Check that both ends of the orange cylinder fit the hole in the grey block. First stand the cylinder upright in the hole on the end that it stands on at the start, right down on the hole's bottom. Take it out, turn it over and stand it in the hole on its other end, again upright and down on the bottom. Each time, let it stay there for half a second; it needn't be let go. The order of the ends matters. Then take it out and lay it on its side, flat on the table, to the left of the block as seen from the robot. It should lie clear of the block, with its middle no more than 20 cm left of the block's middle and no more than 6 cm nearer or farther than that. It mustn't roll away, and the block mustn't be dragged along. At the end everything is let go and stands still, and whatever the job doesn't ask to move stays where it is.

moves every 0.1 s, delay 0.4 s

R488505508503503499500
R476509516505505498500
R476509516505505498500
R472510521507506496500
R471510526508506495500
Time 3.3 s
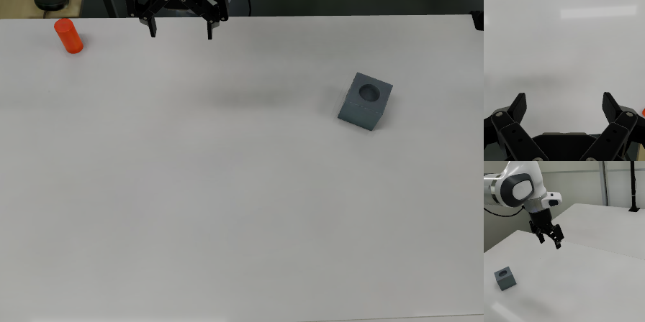C566 R478638367501600497400502503090e475584488

R467511530509507494500
R474508525507506495500
R474509526507506494500
R474509528508506494500
R470511531509507494500
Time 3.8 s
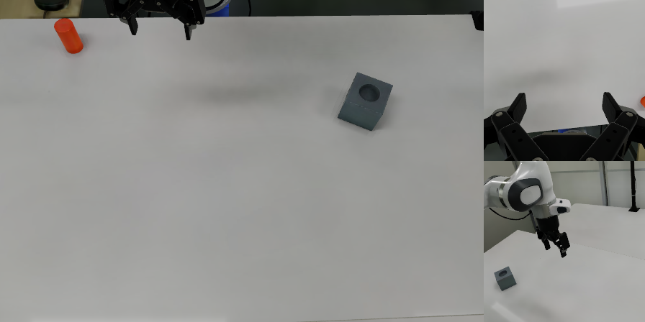C566 R466643373503600505401503512090e474584488

R476508526507505494500
R475509525506505494500
R474511526507506494500
R470513529508507494500
R477510523507506494500
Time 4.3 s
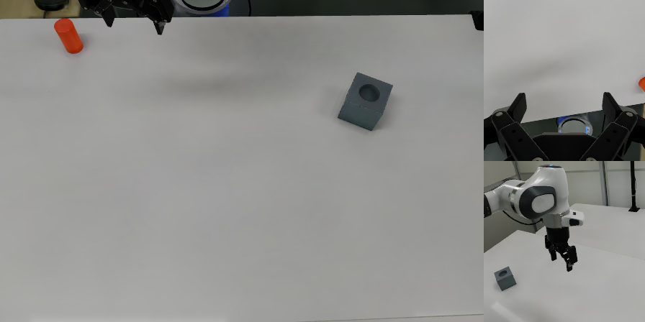C566 R454647381508599514403505522090e471584488

R476511522507506494500
R475512523508506494500
R470514525508507493500
R477511520507506494500
R475512521507506494500
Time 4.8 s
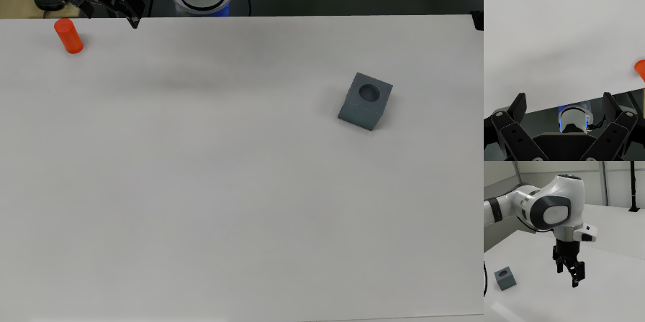C566 R443652390514597522405507531090e469585488

R475513522507506494500
R471515524508507493500
R477512519506506494500
R476513520507507494500
R475513521508507494500
